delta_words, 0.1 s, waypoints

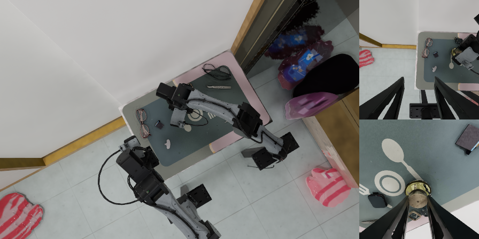R 12 1245 222, 1 100 0, -98 1 20, 36. L -145 1037 11, -23 88 41, 86 -1 52, 58. Camera 1288, 0 99 13, 100 0 0

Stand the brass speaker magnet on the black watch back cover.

R right 111 up 48 near 8 tipaway 0 close 4 L right 0 tipaway 0 open 1
